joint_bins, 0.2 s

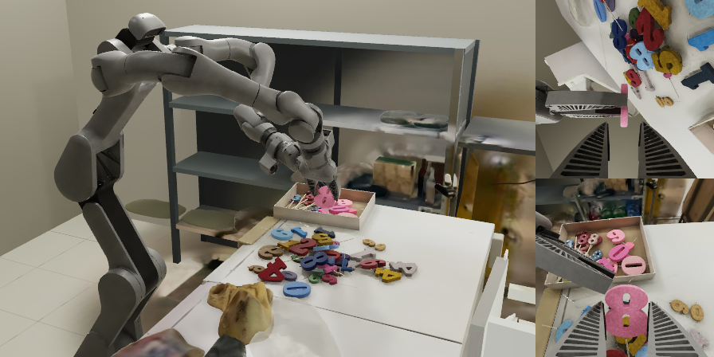R joints 57 -27 -132 -70 77 -13 49, 601 -3 157, 3 58 -81, 99 -11 -4, 60. L joints -43 60 143 -137 46 54 -6, 572 43 176, 82 -47 -33, 1 59 -81, 44. Camera 1018 -1670 832, -32 88 -34, 94 34 0

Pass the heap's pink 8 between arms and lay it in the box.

128 128 128 128 128 128 128 119 132 123 122 134 123 127 130 96
